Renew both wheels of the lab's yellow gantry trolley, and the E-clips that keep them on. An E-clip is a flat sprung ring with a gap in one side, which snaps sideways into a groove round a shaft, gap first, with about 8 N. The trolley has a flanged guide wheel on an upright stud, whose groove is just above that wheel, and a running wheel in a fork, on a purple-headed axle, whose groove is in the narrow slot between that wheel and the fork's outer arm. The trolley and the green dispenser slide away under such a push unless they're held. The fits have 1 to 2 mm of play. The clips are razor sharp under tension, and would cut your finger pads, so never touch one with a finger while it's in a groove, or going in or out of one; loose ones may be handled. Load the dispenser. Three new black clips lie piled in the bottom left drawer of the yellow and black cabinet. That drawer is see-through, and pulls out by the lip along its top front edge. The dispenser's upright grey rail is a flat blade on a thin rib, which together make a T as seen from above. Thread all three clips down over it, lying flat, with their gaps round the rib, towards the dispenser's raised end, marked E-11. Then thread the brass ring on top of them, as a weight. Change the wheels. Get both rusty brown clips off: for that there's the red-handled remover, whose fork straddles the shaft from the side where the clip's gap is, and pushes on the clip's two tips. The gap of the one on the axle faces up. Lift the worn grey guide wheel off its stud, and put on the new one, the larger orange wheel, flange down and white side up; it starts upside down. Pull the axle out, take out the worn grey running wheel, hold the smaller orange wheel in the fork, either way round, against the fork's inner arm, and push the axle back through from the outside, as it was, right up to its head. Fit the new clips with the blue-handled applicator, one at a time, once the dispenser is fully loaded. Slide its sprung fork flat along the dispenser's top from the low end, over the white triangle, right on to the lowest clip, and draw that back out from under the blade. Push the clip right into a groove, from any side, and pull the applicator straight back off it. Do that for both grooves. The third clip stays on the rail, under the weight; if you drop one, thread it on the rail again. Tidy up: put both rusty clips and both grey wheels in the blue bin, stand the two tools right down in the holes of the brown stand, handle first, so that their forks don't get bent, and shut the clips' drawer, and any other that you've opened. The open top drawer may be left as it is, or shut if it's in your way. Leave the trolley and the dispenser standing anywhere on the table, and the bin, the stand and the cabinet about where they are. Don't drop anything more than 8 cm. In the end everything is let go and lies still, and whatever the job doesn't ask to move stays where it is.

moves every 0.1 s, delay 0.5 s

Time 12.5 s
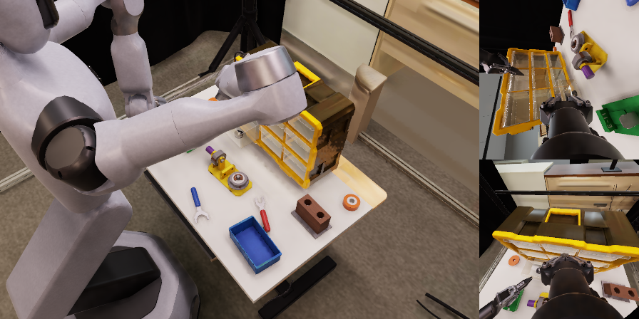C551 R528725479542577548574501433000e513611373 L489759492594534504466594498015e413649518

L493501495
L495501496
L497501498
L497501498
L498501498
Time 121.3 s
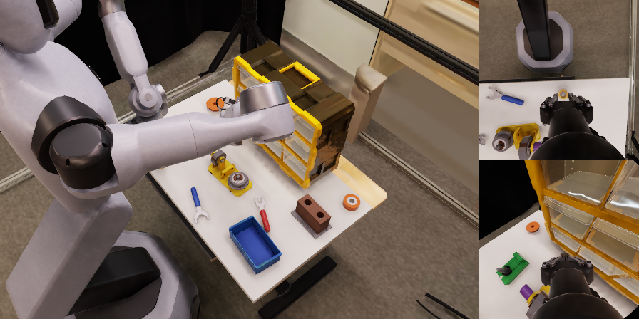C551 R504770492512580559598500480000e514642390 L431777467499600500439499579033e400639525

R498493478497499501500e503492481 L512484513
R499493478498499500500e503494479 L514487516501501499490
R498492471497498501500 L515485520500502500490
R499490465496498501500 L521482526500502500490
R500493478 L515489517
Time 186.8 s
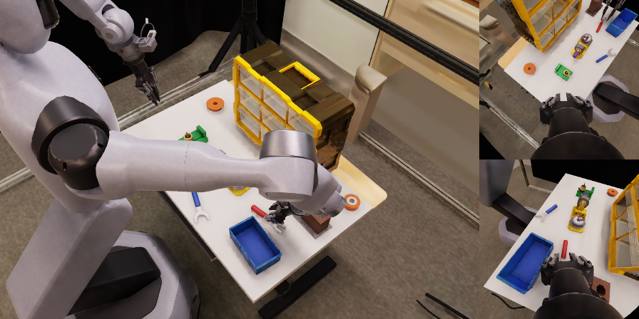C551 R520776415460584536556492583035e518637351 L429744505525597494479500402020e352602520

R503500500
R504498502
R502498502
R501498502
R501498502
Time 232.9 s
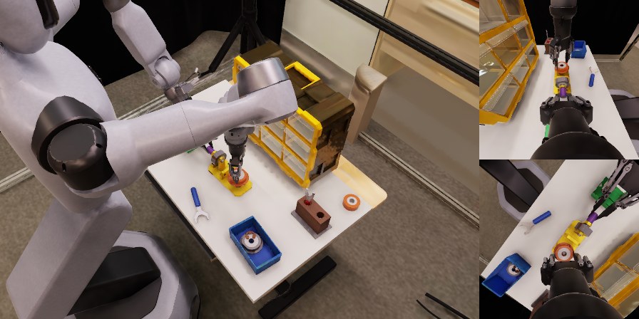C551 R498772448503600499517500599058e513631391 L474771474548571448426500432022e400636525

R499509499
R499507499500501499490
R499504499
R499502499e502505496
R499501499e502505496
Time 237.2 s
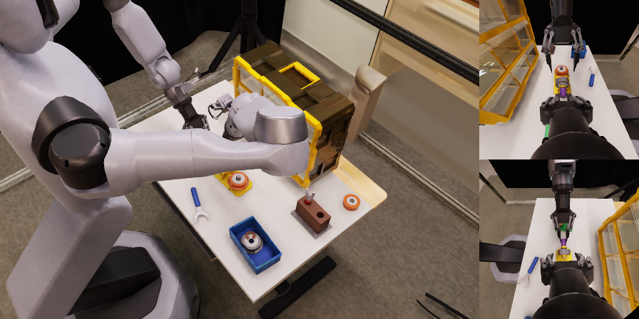C551 R482759465471591531574500568073e519640369 L474771474548571448426500432022e400636525

R503499500
R502499501
hold
hold
hold
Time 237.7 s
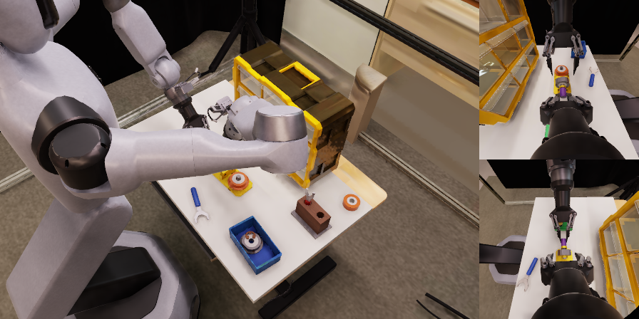C551 R482762465471591531574501567073e518641371 L474771474548571448426500432022e400636525

R500506502
R499513503
R498511500
R498510499
R499510501
R498512501e498500510
R499508500e499496510
R501506500
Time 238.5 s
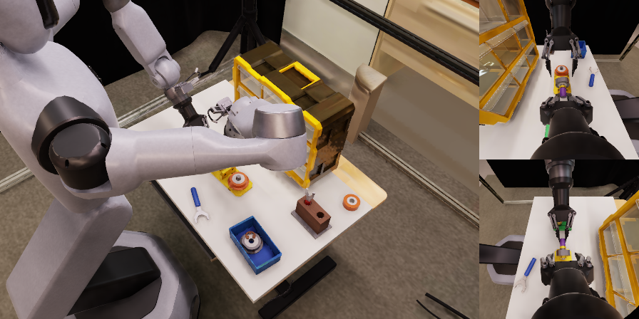C551 R481764466471591531574501567073e518642373 L474771474548571448426500432022e400636525

R501506501
R499508501
R498509500
R499506500
R500503500500500500460
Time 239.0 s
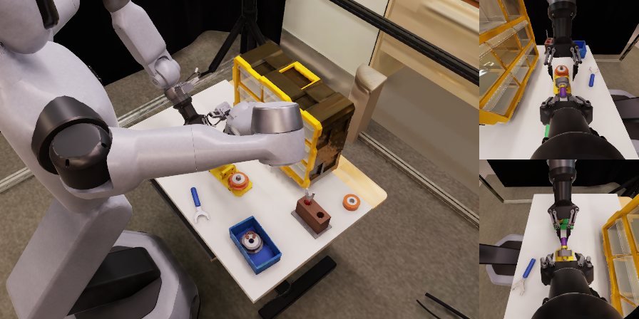C551 R481768467471591531574500567073e518643376 L474771474548571448426500432022e400636525

R500502500500500500460e499496504
R500502499500500500460e499496504
R501501499500500500460
R501501499500500500460
R501501499500500500460
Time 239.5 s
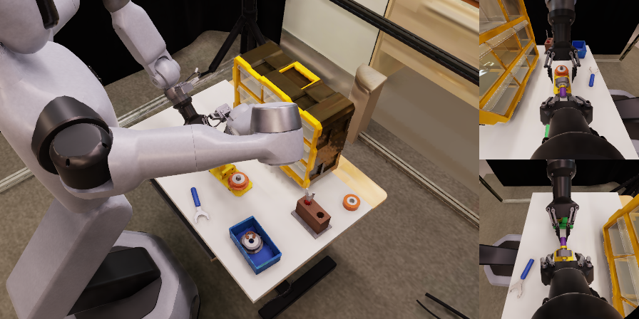C551 R481771467471591531574500567062e517644378 L474771474548571448426500432022e400636525

hold
hold
hold
hold
L495500505
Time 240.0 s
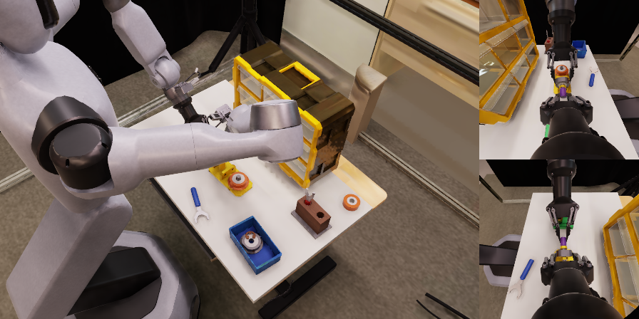C551 R480771467471590532574500567054e517643378 L474771474547571448426500432022e399636525

L490500510
L488500513
L490501512
L492501510
L494501507
L494501507
L494501508
L493502509
L493502509
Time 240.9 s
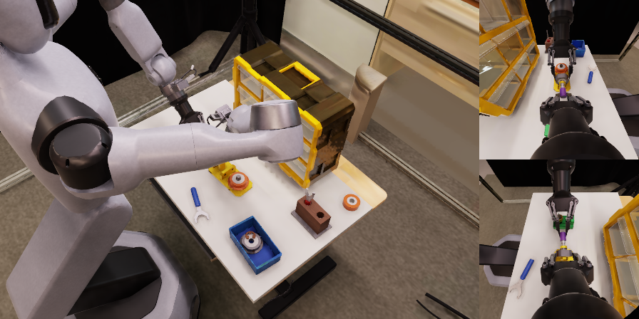C551 R480771467471590531574501567054e517643378 L470771478548570447426500432022e396635526

L494502508
L496502506
L498502504
L498502503
L498502503
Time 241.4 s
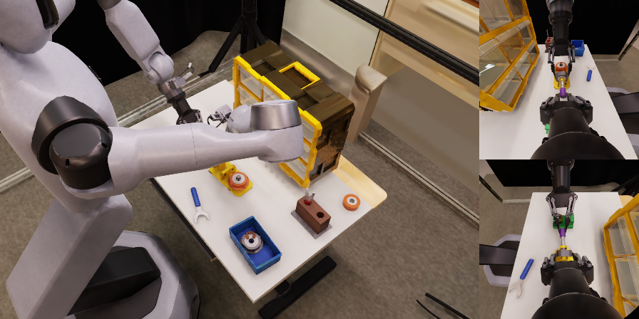C551 R481771467471590531574500567054e517643378 L468770481548570447426500432022e395635527

L498502503
L498502503
L498502503
L498502502
L498502502
L499501502
L499501502
L499502501
L499502501
L499501501
L499501501
L499502501
L499502501
L499501501
R499491500 L499501501
R499482501 L499502501
R499468503 L499501501
R498459504
R504459488501501500490
R510462472501502500490
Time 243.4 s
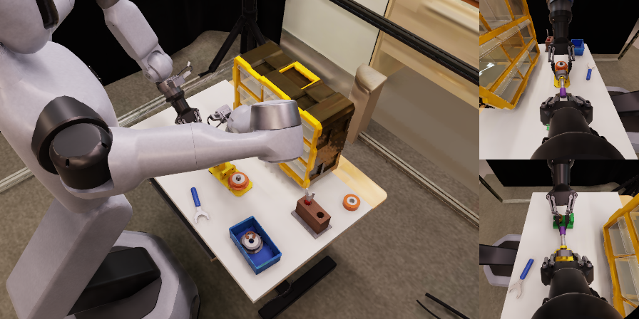C551 R480771467471590531574501567054e517641377 L467770482548570447426500433022e394634527

R513476464500503500490
R510485467
R509490467499501500490e497484470
R511491468e495485470
R512492468500501500490
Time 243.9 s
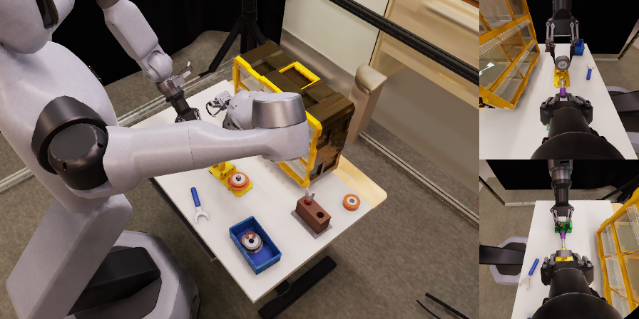C551 R483753462472590532576500565054e518632368 L467770482548570447426500432022e394634527

R512494467500502500490
R511495468
R511496467500502501490
R512496467
R513497468
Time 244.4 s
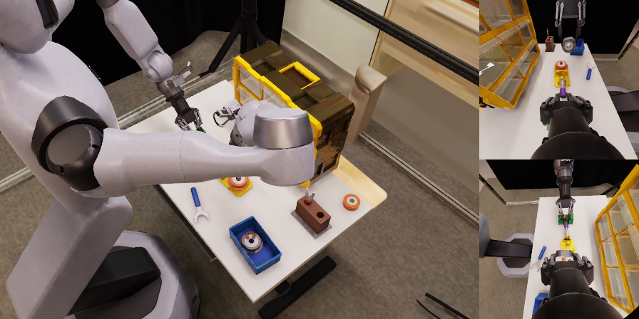C551 R490748444473591533578500563054e516625349 L467770482548571448426500432022e394634527

R513498468501501500490
R513499468501502500490
R512500468500502500490
R513500468
R513501468500502500490
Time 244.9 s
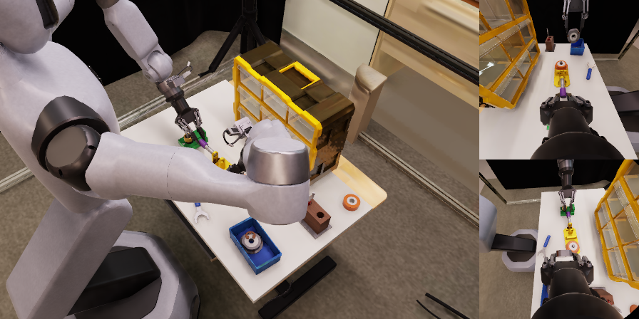C551 R496747427473590533579501561054e512624331 L467771482548571448426500432022e394634527

R514503469
R514503469501502500490
R515504468500502500490
R515507469500503500490
R515508470
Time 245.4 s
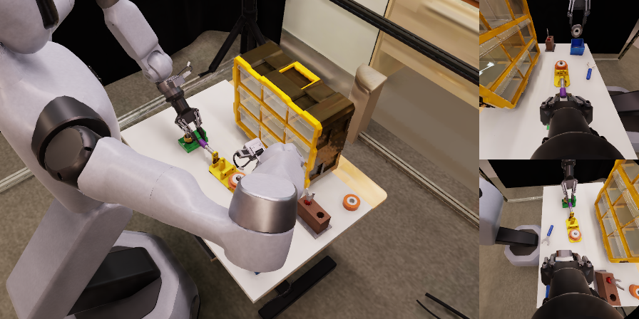C551 R503747410474590534581501559054e504626315 L467771482548571448426500432022e394634527

R513509471500502500490
R509505484
R507507489
R506510489501501500490
R505513487
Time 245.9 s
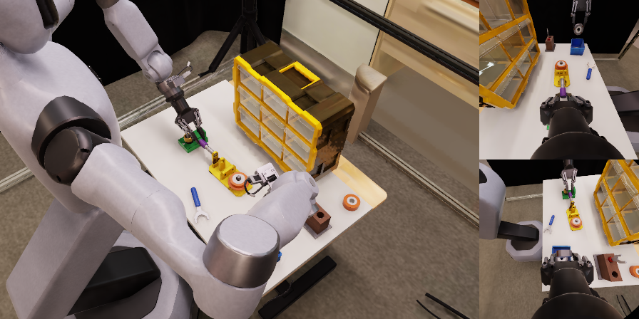C551 R509751393475590535582501557054e496631303 L467771482548571448426500432022e394634527

R504511489
R504507493500501499490
R502507496
R500507499
R499507499
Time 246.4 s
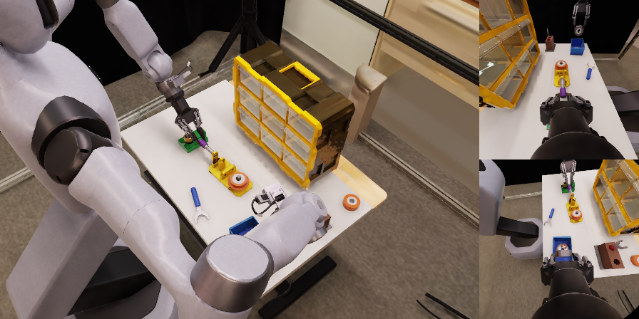C551 R513755385476590536584501555054e492634298 L467771482548571448426500432022e394634527

R500507499
R500508500
R500505500
R499502499
hold
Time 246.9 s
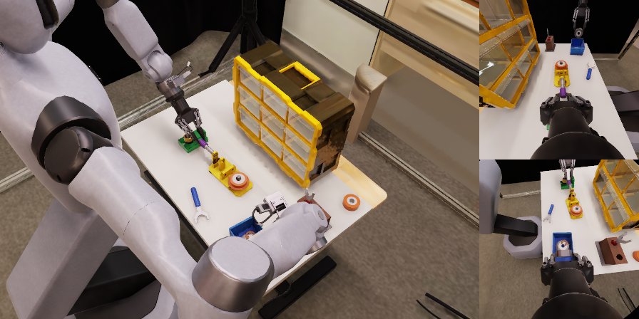C551 R514759383477590536584499554054e493634299 L467771482548571448426500432022e394634527

hold
hold
R500508501
R499517501
R498520499
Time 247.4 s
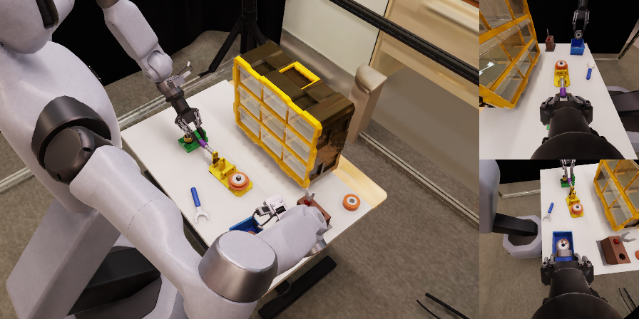C551 R514761383477590536584500554054e495633301 L467771482548571448426500432022e394634527

R499517499
R501512500
R501509500
R501508500
R500507501
R501507501
R501507501
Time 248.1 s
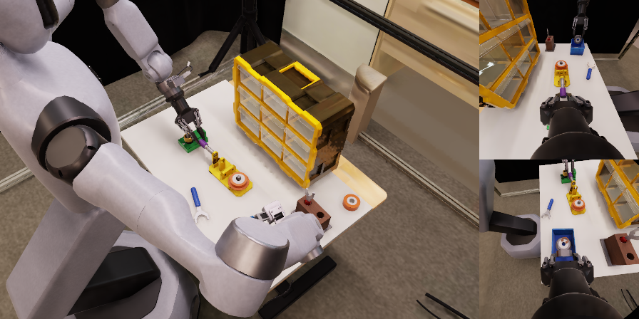C551 R513769383477590536584500554054e500633307 L467771482548571448426500432022e394634527

R501507501
R500503501
hold
hold
hold
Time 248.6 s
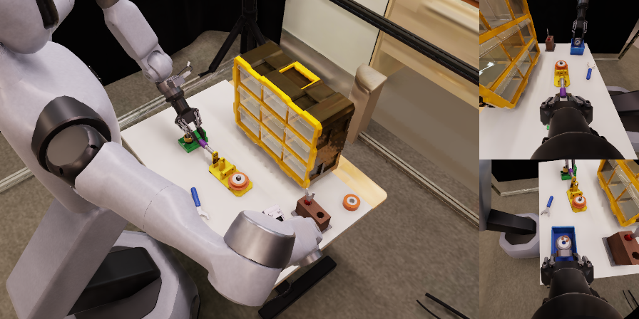C551 R513773383477590536584500554054e502633310 L467771482548571448426500432022e394634527

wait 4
R501500501500500500514
R501500501500500500511
R500500500499500500509
hold
hold
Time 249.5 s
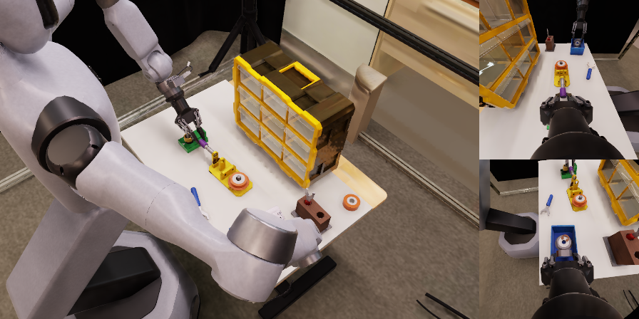C551 R513774383477590536584500554054e503634311 L467771482548571448426500432022e394634527

hold
hold
R500492500
R500483500
R501470501
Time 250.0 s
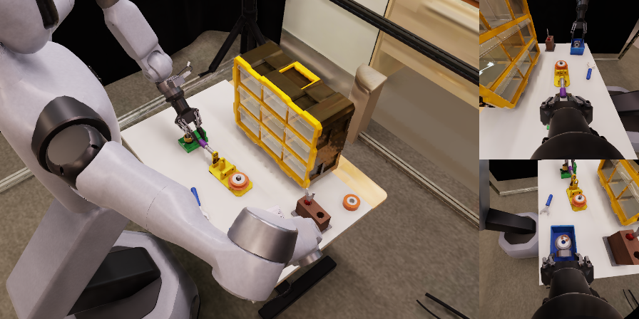C551 R514774383477591536584500554063e502633310 L467771482548571448426500432022e394634527

R500462501
R495461519500499499480
R488464534499497498480
R484473539500496498486
R485484536500497499500
R486490531499498499500
R486493531498498499500
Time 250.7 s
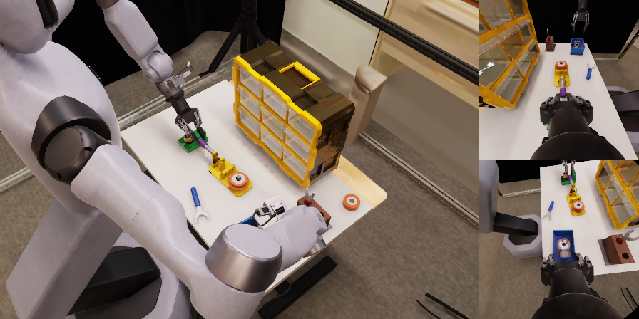C551 R513760385477591534584501554058e497631304 L467771482548571448426500432022e394634527

R484494532498497499500
R485495533499497499500
R485497533499498499500
R485498532
R484498532499498500500
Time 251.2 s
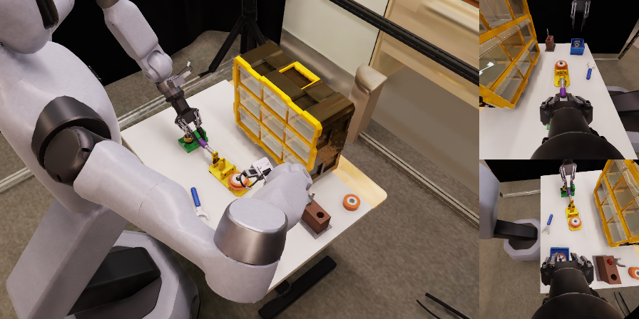C551 R506750403478592531582500557044e502626312 L467771482548571448426500432022e394634527

R485499532498497499500
R487500533499497499500
R487500534499498499500
R488502533
R487502534499498499500
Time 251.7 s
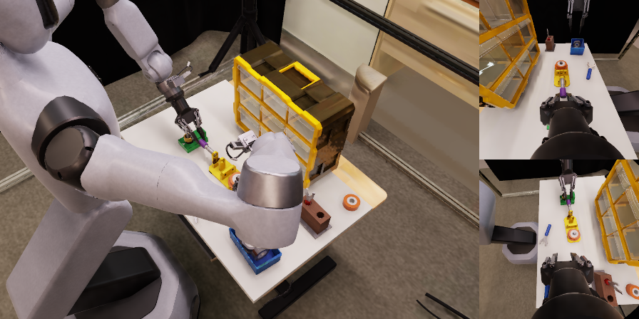C551 R499748420479593529580500560044e510622329 L467771482548571448426500432022e394634527

R488503533
R488504534499498499500e503496545
R488506533498498498500e500494548
R489506532498498498500
R489508533499498499500
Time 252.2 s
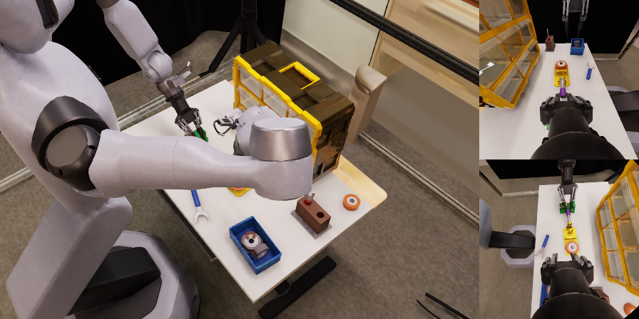C551 R492748437479594525578500562044e515622348 L467771482548571448426500432022e394634527

R489511533499498499500
R490512530e492498544
R495507518e491491533
R501510510499499498500
R500513511499499498500
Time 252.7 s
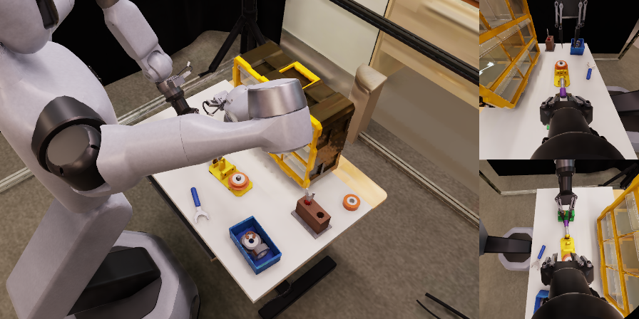C551 R485750454480596522576501565044e516621370 L467771482548571448426500432022e394634527

R496514511
R497511509499499499500e495503518
R499508507e494500516
R501508503
R503508501
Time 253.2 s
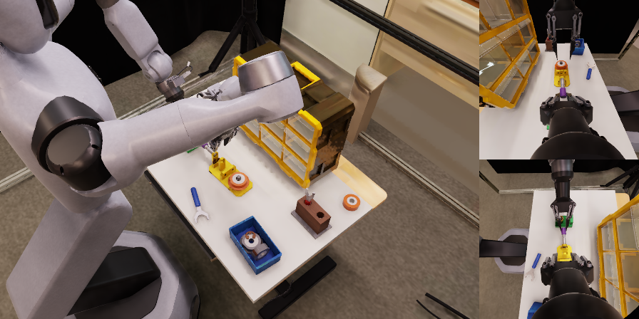C551 R481755464481596520574500567044e513621385 L467771482548571448426500432022e394634527

R500509500
R500509500
R501509500
R501507500
R500504500
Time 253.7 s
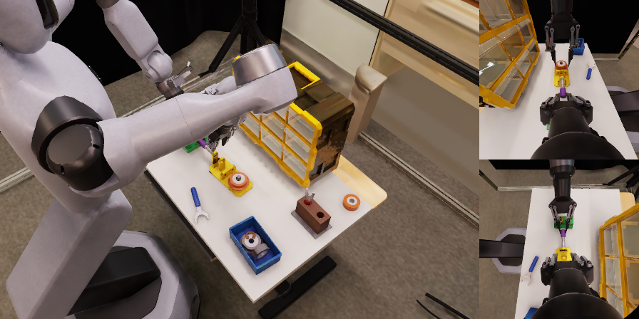C551 R480759467482596519574500567044e512624391 L467771482548571448426500432022e394634527

R501502500
R501502500
R501502500
hold
hold
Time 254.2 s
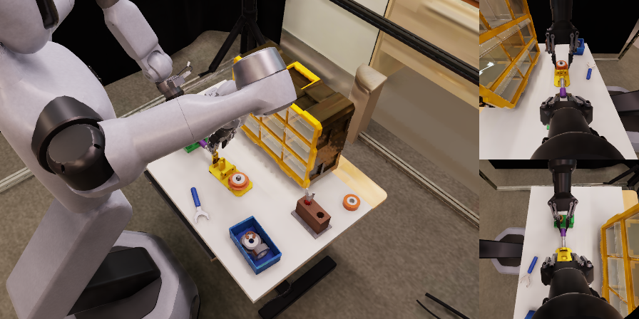C551 R480762467482596519574500567044e512626393 L467771482548571448426500432022e394634527

R498507502
R495513504
R494517505
R496517505
R498510503
R499509501
R500511501
R499512500
R500508500
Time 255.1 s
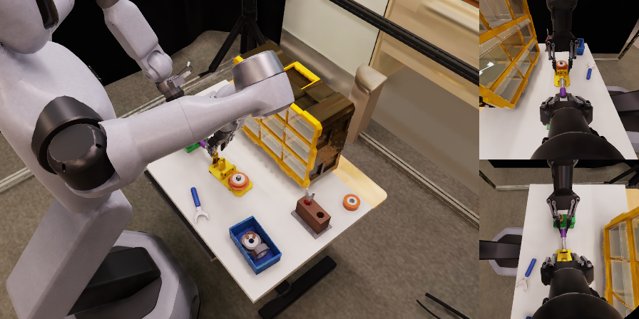C551 R478768469482596519574500568044e511630395 L467771482548571448426500432022e394634527

R501506500
R501507500
R500508500e502511498
R500508500e502512497
R499505501
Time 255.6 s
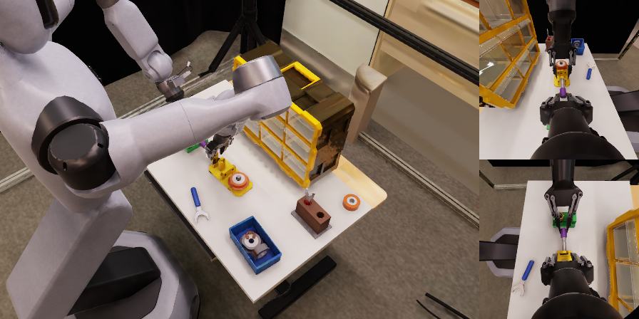C551 R478773469482596519574500567044e511634397 L467771482548571448426500432022e394634527

hold
hold
R500500500500500500460
R500500500500500500460
R500500500500500500468
